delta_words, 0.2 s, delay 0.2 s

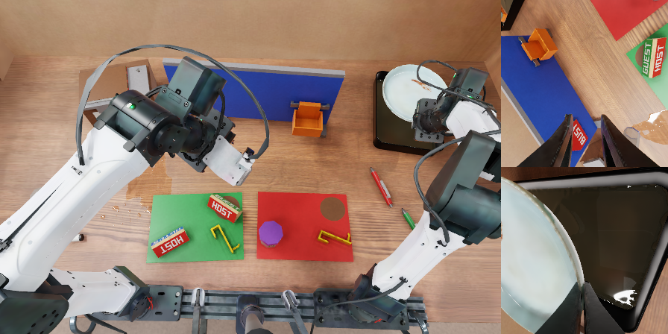R 449 702 489, 9 86 51, -12 51 -85, 4. L -49 537 319, 33 86 39, -57 51 -65, 27. Camera 799, 1 89 45, 100 -1 0

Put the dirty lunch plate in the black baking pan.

R right 3 down 47 near 7 tipnear 2 cw 3 tipleft 1 close 4 L right 0 open 1
